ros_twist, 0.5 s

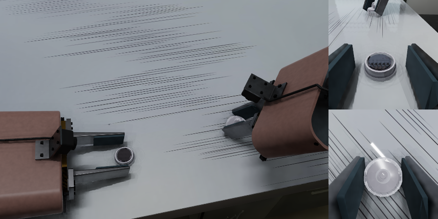R 451 -113 16, 37 44 -82, 76 -64 0, 29. L 435 69 15, -1 -98 -21, -100 0 1, 44. Camera 209 49 433, 56 -12 -82, -20 -98 0

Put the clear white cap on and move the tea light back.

right_twist: {linear: {x: -0.011, y: 0.012, z: 0.033}, angular: {x: 0.04, y: -0.04, z: 0.01}}
right_gripper: {position: 0.025}
left_twist: {linear: {x: 0.001, y: 0.031, z: 0.021}, angular: {x: 0.00, y: 0.00, z: 0.00}}
left_gripper: {position: 0.043}
